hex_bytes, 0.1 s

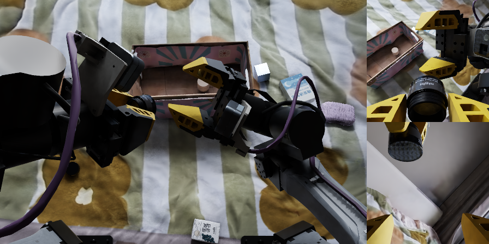R 5 456 239, -93 -33 17, 36 -70 62, 59. L -58 410 185, 64 61 47, 70 -21 -68, 34. Camera 865, 1 93 38, 100 -1 0

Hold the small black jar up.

82580180D81183F7E55A08008078147F77F6804B37
